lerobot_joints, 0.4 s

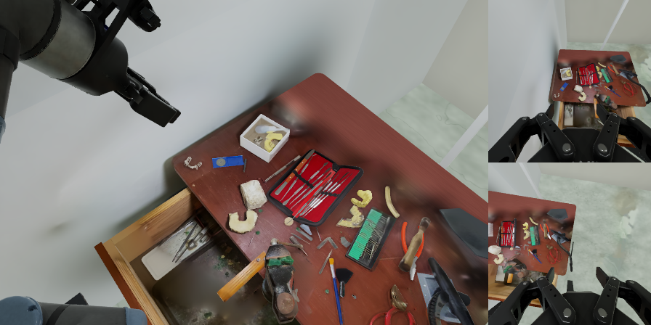R joints -67 -89 -88 -81 86 15, 552 -239 382, 21 1 -98, 12 -99 2, 87. L joints -44 -53 -110 -85 71 41, 372 368 437, 48 2 -88, 2 -100 -1, 88. Camera 222 0 851, 35 41 -84, 76 -66 0
{"right_j1.pos": -67.4, "right_j2.pos": -88.8, "right_j3.pos": -88.5, "right_j4.pos": -81.3, "right_j5.pos": 86.1, "right_j6.pos": 15.1, "right_grip.pos": 100, "left_j1.pos": -44.2, "left_j2.pos": -52.9, "left_j3.pos": -110.2, "left_j4.pos": -85.1, "left_j5.pos": 70.9, "left_j6.pos": 40.7, "left_grip.pos": 100}

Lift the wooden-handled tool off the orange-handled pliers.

{"right_j1.pos": -64.4, "right_j2.pos": -111.2, "right_j3.pos": -73.5, "right_j4.pos": -83.3, "right_j5.pos": 89.0, "right_j6.pos": 14.5, "right_grip.pos": 100, "left_j1.pos": -44.2, "left_j2.pos": -52.9, "left_j3.pos": -110.2, "left_j4.pos": -85.1, "left_j5.pos": 70.9, "left_j6.pos": 40.7, "left_grip.pos": 100}
